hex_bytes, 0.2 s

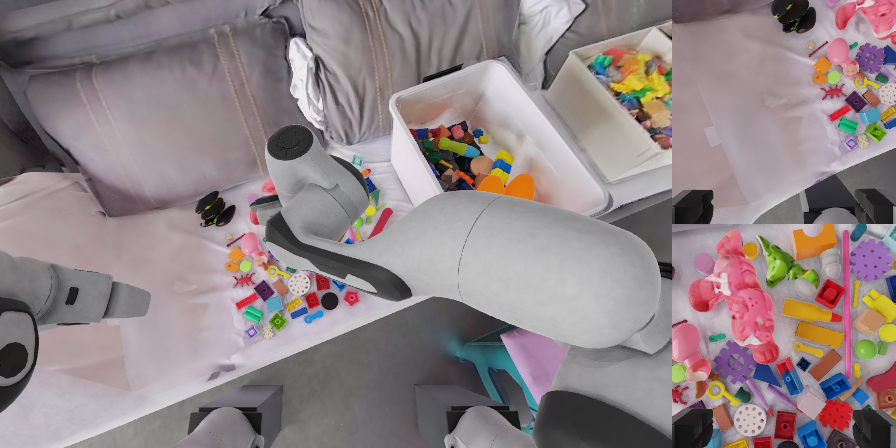R -69 656 266, 0 100 -1, 97 1 25, 78. L -390 530 53, -1 100 1, 100 1 -2, 78. Camera 849, 0 94 35, 100 0 0

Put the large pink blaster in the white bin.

9097348A07F57FC7D30007DC7B07F5800800800000
